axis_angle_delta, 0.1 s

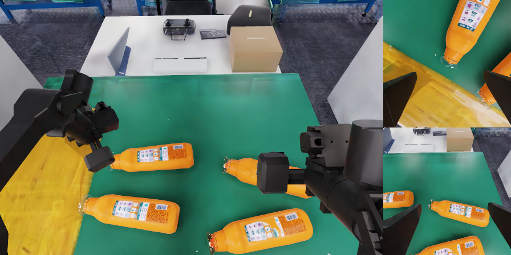R 352 -242 349, 77 2 -64, 3 -100 1, 86. L 472 221 188, 25 0 -97, -83 -52 -22, 86. Camera 143 -54 726, 58 3 -81, 2 -100 -2

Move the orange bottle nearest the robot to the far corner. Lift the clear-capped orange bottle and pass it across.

left position: 1.3 -0.5 -4.4; rotation: 0.28 0.46 -0.84 14.1
